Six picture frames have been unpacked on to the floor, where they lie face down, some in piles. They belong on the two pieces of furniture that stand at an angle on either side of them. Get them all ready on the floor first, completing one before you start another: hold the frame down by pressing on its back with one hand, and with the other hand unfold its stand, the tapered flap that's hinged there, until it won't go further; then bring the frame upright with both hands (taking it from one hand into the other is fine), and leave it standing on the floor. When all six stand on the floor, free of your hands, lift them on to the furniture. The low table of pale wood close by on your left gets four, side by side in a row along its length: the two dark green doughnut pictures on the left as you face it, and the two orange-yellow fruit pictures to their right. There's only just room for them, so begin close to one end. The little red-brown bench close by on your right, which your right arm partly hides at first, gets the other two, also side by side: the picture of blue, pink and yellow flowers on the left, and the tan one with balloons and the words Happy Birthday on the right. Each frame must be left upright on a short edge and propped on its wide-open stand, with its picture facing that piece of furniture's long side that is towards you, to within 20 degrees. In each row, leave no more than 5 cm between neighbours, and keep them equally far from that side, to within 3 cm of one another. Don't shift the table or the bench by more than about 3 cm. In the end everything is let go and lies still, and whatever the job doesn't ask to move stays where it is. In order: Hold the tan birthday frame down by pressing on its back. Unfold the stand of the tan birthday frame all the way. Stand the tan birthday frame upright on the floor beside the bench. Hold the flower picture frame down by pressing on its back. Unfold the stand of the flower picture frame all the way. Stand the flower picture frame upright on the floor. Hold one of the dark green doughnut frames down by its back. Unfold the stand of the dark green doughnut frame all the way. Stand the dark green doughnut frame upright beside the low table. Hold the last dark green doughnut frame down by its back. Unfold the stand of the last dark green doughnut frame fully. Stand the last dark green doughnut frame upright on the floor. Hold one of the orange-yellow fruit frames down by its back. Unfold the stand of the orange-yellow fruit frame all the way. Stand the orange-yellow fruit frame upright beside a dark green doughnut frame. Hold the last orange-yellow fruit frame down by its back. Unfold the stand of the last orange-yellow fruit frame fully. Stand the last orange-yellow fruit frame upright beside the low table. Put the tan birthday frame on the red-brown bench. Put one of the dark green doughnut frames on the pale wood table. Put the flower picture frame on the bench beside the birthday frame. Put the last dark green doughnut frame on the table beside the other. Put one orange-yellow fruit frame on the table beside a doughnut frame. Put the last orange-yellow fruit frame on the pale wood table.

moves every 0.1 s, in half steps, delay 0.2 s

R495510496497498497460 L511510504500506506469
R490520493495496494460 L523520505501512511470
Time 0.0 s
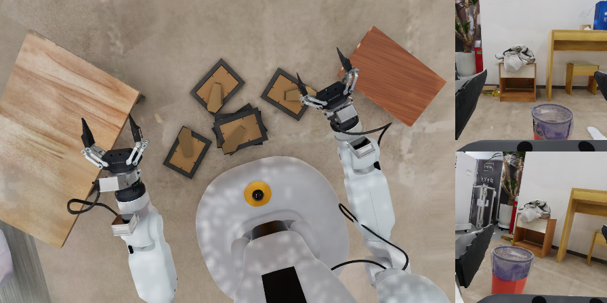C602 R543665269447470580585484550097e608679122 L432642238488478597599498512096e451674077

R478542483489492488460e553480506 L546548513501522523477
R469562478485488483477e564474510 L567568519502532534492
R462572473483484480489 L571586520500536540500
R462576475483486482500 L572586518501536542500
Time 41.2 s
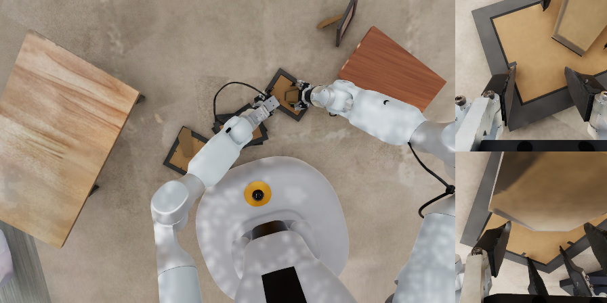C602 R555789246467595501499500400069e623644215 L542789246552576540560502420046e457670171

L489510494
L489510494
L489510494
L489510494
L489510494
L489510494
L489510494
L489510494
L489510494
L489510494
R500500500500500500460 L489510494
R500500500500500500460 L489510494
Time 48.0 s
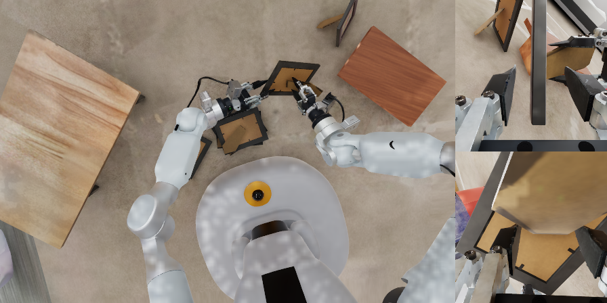C602 R549750257459564565514575435050e632629216 L531747255590519540542436436046e444672161

L501504498
hold
L500502500499498502460
L501500498499498502460
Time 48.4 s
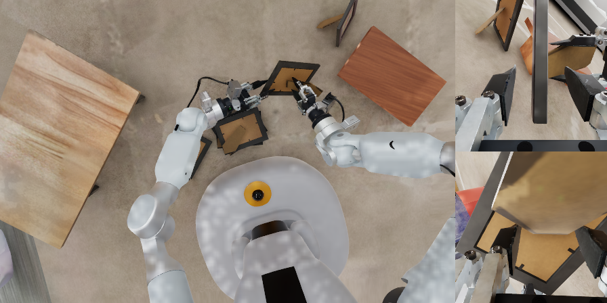C602 R549750257459564565514575435050e632629216 L531747255590520540542436436046e444672161

L501498496500500500464
L501502498500500500483
L500502500500500500487
L500502500500500500487
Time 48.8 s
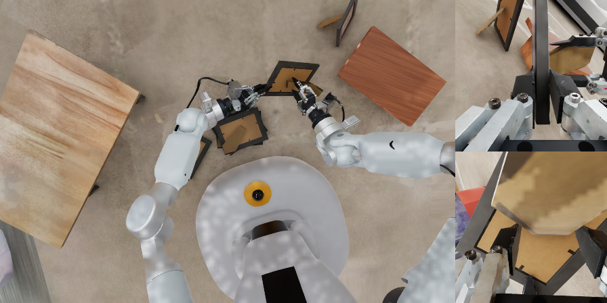C602 R549750257460564565514575435049e632629216 L531747255589520540543436436013e444672161

L500502500500500500487
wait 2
R499498497
R497496495
R495494494e483488520
R494496494e476486524
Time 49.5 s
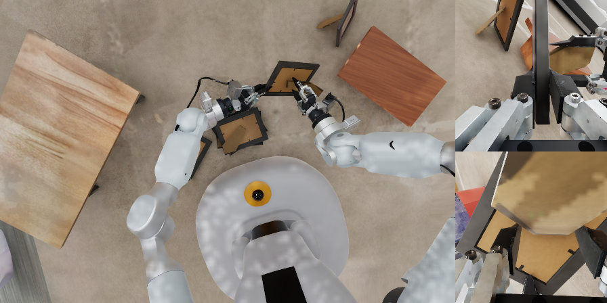C602 R549750257460564565514575435049e632629216 L531747255590520540543436436013e444672161

R490496497 L495502503
R490496497 L495502503
R492496498 L497502501
R492496498
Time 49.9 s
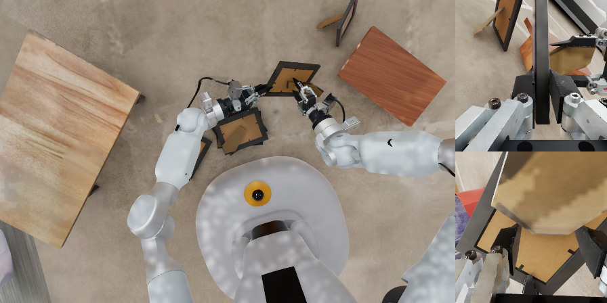C602 R550750256460565565514575435049e629627219 L532747254590519540542436436013e444672161

R492496498
R492496498
R494498498
R494498498
R494498498
R494498498
R494498498
R494498498
R494498498
R494498498
R494498498
R494498498
R494498498500498500529
R494498498500498500529
R498500499500500500526
R518508504499502496510 L504492499
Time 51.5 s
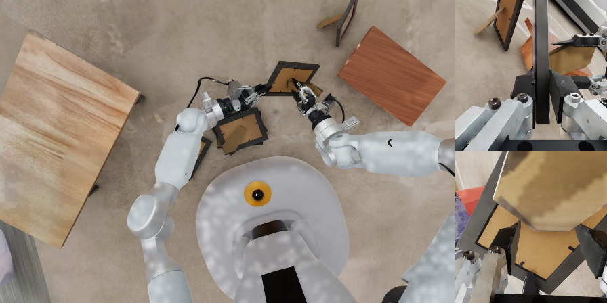C602 R548749256459564565514575435059e629627219 L531748255589520540543436437013e444672161

R518510504 L504490499
R513508500 L504492501
R508504501 L504494501
R504502499 L501496503
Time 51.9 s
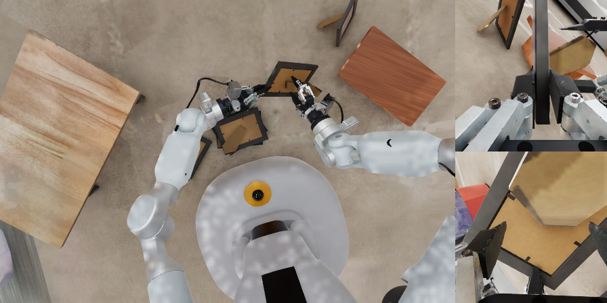C602 R548749256459564565514575435077e629627219 L531748254589521540543436437013e444672161

L499496502
hold
R513480479
R525460460e517464499
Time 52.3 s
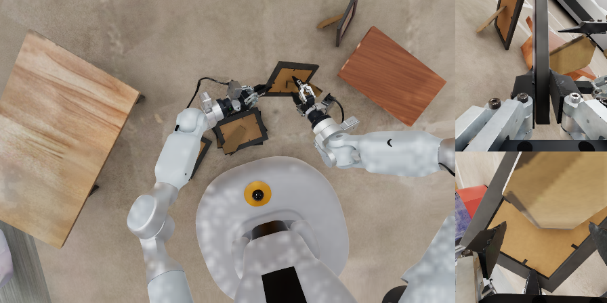C602 R548749256459564565515575435077e629626219 L531748254589520540543436436013e444672161

R524454436493502502500e521454498 L493492510502500507490
R515454425487502502500 L484486518506500514490
R487480422475506500500 L467472538512502529490
R461510425462508501500 L458462547514504542490
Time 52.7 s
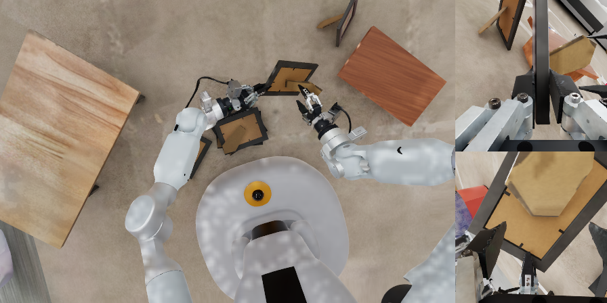C602 R553743247460566563514573433077e632621218 L530747256589523541545438436013e442670161

R434518431459508504500e466498527 L454454559517502547490
R428520435459508504500e456504532 L459456558516502549490
R425520432459506504500 L464472554515502553490
R426520435460508502500 L462478555517500554490
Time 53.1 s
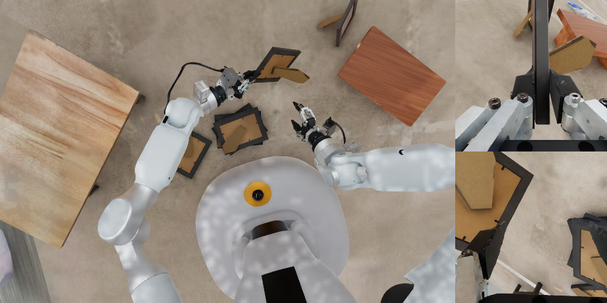C602 R547746231465582545509551414077e631619220 L519741267578545544561461431013e430660164

R428522435460508502500 L464492556515500553490
R430524436460506502500 L464504554513500552490
R442524444464506501500 L465516556515500553490e529486541
R449520455472506502500 L467524559515500553490e541492542
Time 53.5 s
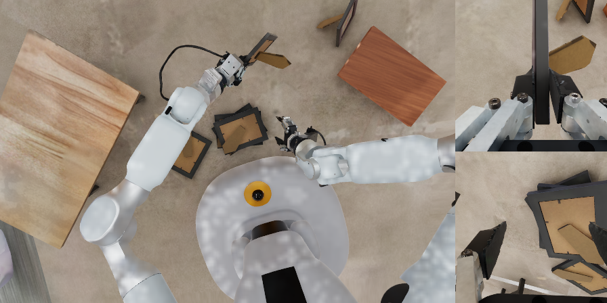C602 R535752216467592519503522402077e622622225 L511738278555567550571494430013e427651171

R465514470483504501500e464508516 L468538555513498550490
R476508482489502501500e470500514 L466544554512498548490
R489502494 L473550538508498534490
R495500503 L480548525506498521490
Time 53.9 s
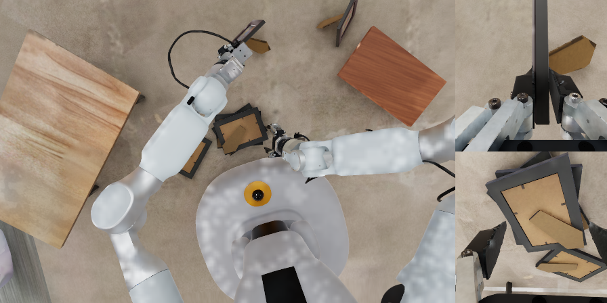C602 R527755207467594503498503400077e616625228 L505744290528577557567527431013e435649180

L480540510503498511490
L485534502
L490522499
Re487492508 L493518496
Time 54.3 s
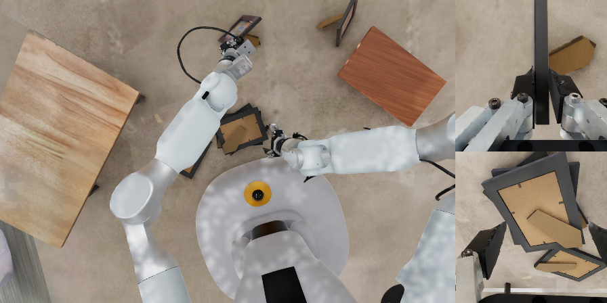C602 R526756207467594502498502400077e614624229 L503751294518578560563537432013e443651184

Re487490508 L495512496
L493510496
L493510496
L493510496
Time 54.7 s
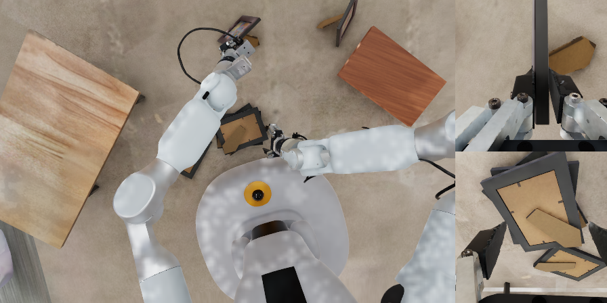C602 R526756207467594502499502400077e613623230 L503753294518578560563537432013e444652183

L491510495
L491510495
L491508495
L491508495
L493508496
L493508496
L493508496
L492508498
L492508498
L491508495
L491506495
L493506496
R496500501500498500491 L493506496498500499533
R492500499500494500491 L495504496500500500533
R485502500501488498493 L500494500500500500528
R480502502501486498500 L517478507503502499512
